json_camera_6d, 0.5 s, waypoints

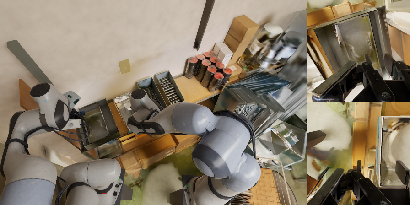R -91 132 1057, -6 51 86, -49 -77 42, 60. L -421 104 884, -3 45 89, -98 16 -12, 30. Camera 1117, 2 -53 -85
{"right": {"position": [-0.091, 0.132, 1.057], "rotation": [-0.871, 0.395, -0.292, -0.488, -0.766, 0.420], "gripper": 0.060}, "left": {"position": [-0.421, 0.104, 0.884], "rotation": [0.191, 0.881, -0.432, -0.981, 0.156, -0.115], "gripper": 0.030}}

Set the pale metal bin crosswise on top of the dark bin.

{"right": {"position": [-0.098, 0.124, 1.059], "rotation": [-0.865, 0.417, -0.278, -0.498, -0.774, 0.390], "gripper": 0.060}, "left": {"position": [-0.438, 0.121, 0.826], "rotation": [0.125, 0.917, -0.378, -0.991, 0.101, -0.084], "gripper": 0.030}}
